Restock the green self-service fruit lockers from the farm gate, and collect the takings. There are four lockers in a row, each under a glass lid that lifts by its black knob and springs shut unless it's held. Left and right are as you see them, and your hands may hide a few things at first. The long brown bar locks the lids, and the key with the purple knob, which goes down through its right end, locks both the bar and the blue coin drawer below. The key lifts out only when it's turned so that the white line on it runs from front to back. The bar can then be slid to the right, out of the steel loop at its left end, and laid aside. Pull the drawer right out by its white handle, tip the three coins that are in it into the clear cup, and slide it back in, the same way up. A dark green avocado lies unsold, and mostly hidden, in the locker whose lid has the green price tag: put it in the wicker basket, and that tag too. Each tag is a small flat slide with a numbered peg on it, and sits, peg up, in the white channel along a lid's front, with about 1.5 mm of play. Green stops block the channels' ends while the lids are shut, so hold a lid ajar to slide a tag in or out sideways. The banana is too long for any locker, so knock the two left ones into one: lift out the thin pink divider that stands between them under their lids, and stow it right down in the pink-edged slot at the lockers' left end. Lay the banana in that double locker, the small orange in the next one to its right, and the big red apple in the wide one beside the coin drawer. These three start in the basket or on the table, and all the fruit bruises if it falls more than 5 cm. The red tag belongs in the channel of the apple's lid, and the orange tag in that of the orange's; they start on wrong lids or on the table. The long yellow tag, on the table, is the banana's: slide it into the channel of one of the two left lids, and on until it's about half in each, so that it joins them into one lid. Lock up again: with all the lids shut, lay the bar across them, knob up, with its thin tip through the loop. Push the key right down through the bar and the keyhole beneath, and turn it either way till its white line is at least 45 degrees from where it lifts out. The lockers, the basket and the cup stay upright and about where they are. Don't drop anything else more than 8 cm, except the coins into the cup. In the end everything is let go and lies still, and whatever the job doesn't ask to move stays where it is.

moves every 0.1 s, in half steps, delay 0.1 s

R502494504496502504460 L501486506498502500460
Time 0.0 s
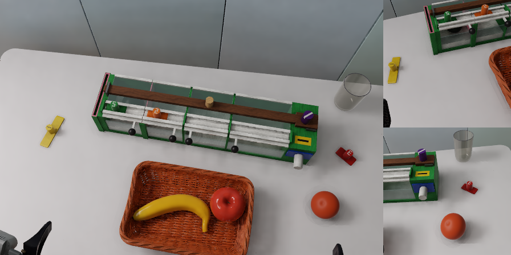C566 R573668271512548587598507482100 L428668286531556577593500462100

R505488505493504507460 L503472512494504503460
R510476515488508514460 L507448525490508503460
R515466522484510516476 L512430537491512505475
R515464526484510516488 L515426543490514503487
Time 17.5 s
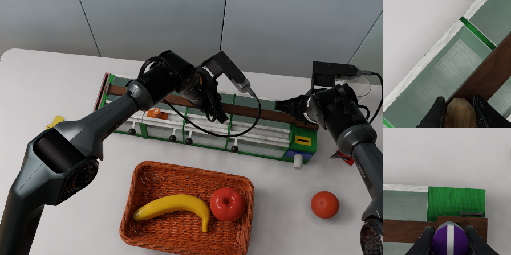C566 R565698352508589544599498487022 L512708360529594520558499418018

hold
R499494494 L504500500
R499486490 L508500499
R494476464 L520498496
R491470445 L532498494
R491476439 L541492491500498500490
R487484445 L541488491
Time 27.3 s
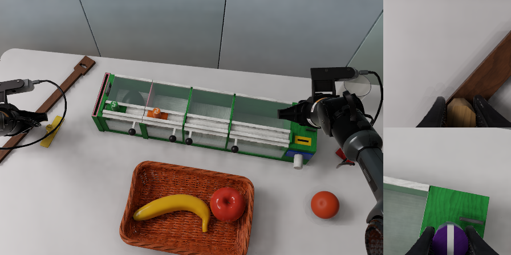C566 R566701353503587548600497499022 L391731356494594534598499519018

hold
hold
hold
R500502498
R500498498
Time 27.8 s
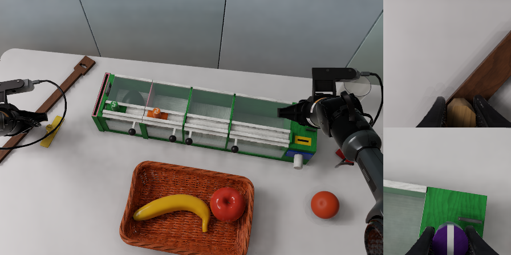C566 R566701353504587548600497498022 L391731356494594534598499519018

R500492498
R500486500
R498482496496506500490
R496478496494514503490
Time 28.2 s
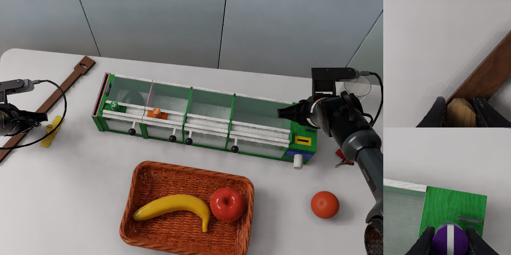C566 R566701352505588547600496498022 L391731356494594534598499519018

R494484499494518503490
R492492499496518502490
R494502501496512500490
R496506502498506500490
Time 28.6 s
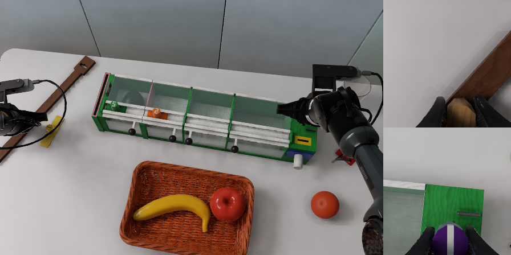C566 R566700352507589545600496491022 L391731356494594534598499519018

R496502504
R496498504
R496494504
R496494504
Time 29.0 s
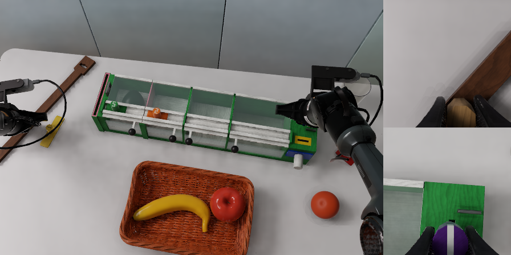C566 R566701352508590544599496490022 L390731356494594534598499519018

R496494504
R496494504
R496494504
R496496502
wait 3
